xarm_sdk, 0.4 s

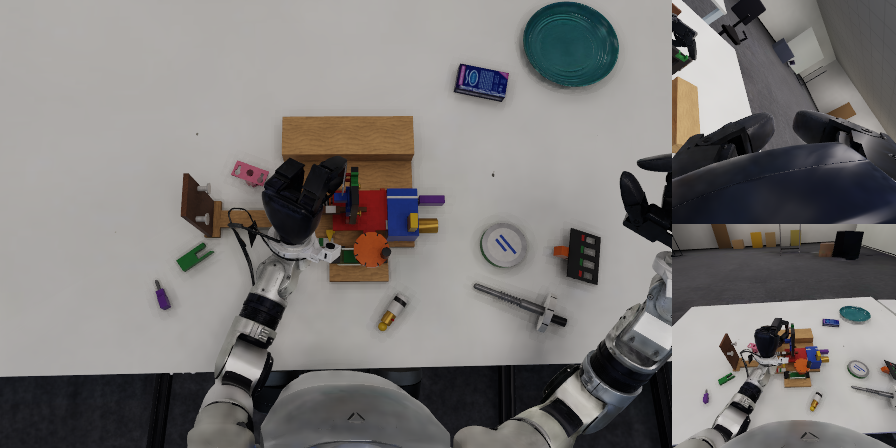R 317 -275 364, 57 82 -4, 46 -28 84, 14, tips -19 69 118, -18 99 118, -53 46 56. L 378 25 169, 78 -62 -5, 6 0 100, 37, tips 9 60 125, 14 113 123, 51 52 62. Camera 147 23 832, 22 1 -98, 3 -100 0
right.set_servo_cartesian([316.9, -275.3, 363.7, 92.6, -32.7, 143.6])
right.set_gripper_position(128)
right.move_thumb(-18.8, 69.3, 117.7)
right.move_index(-18.4, 98.8, 117.5)
right.move_middle(-52.6, 46.4, 55.8)
left.set_servo_cartesian([378.3, 24.6, 169.3, 93.0, 2.1, 51.5])
left.set_gripper_position(334)
left.move_thumb(9.2, 60.3, 124.7)
left.move_index(14.2, 112.7, 122.8)
left.move_middle(50.8, 52.1, 61.7)

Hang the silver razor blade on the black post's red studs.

right.set_servo_cartesian([317.0, -275.4, 363.9, 92.8, -32.6, 143.4])
right.set_gripper_position(172)
right.move_thumb(-18.7, 69.9, 117.6)
left.set_servo_cartesian([379.6, 24.9, 169.4, 92.7, 2.6, 52.0])
left.set_gripper_position(203)
left.move_thumb(9.2, 60.6, 124.5)
left.move_index(14.3, 113.3, 122.9)
